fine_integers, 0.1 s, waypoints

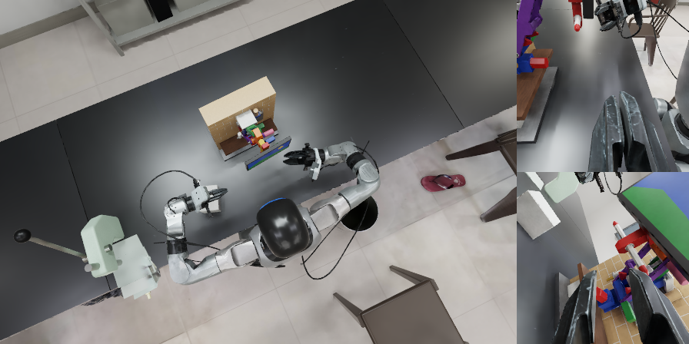R 227 -124 179, 31 95 10, 43 -23 87, 25. L 208 115 199, -1 -97 -24, -100 1 2, 0. Camera 17 69 1189, 20 -8 -98, -41 -91 -1
22725,-12443,17926,-7983,-18560,-22199,2464,20834,11507,19870,13880,-13693,10628,0

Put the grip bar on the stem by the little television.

23392,-12849,17594,-11189,-15315,-18092,2522,20892,11534,19921,13997,-13536,10747,0
